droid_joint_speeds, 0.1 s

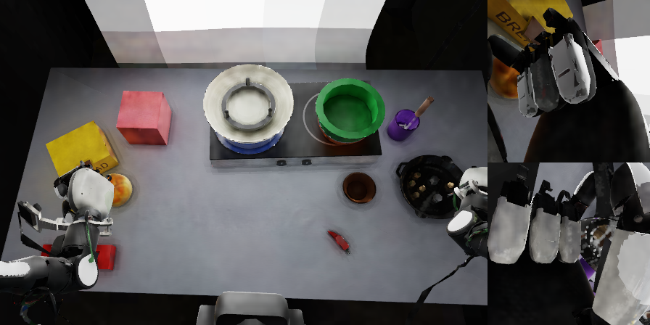R joints -74 -53 65 -92 -48 60, 354 -508 31, -1 1 -100, -87 48 2, 15, tips 44 92 64, 46 50 70, 26 75 5, 39 74 -10, 51 73 -28. L joints 74 -46 42 123 66 -36, 359 405 90, 12 56 -82, 97 -23 -1, 0, tips 21 -84 72, 19 -57 73, 18 -73 13, 35 -73 3, 51 -72 -7. Camera 150 -8 870, 36 4 -93, 2 -100 -4

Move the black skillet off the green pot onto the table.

[-0.07, -0.20, 0.15, -0.03, -0.05, 0.07, 1.00, 0.000, 0.000, 0.000, 0.000, 0.000, 0.000, 0.000, 0.000, 0.000, 0.000, 0.000, 0.000, 0.000, 0.000, 0.000, 0.00, 0.00, 0.00, 0.00, 0.00, 0.00, 1.00, 0.000, 0.000, 0.000, 0.000, 0.000, 0.000, 0.000, 0.000, 0.000, 0.000, 0.000, 0.000, 0.000, 0.000, 0.000]
